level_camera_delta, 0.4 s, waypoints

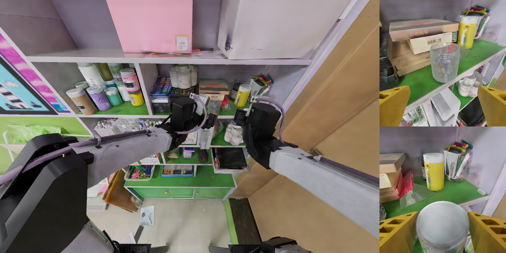R 270 273 393, 37 13 92, 93 -3 -37, 60. L 76 288 420, 58 17 80, 81 -1 -59, 84. Camera 610, 1 67 74, 100 -1 0

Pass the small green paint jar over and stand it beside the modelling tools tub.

R537491524503529500488 L500500500500500500503
